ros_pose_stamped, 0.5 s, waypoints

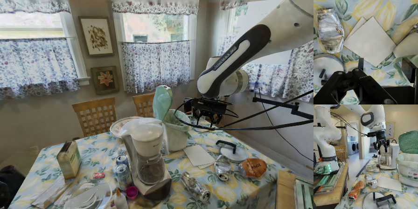R 466 -139 263, 14 -6 -99, 97 20 13, 63. Camera 230 476 639, 63 -69 -36, -75 -65 -6
pose: {position: {x: 0.4659, y: -0.1387, z: 0.2631}, orientation: {x: 0.630, y: 0.773, z: 0.024, w: 0.073}}
gripper: {position: 0.0627}

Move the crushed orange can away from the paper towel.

pose: {position: {x: 0.3002, y: -0.2010, z: 0.1924}, orientation: {x: 0.809, y: 0.587, z: -0.006, w: 0.028}}
gripper: {position: 0.0628}
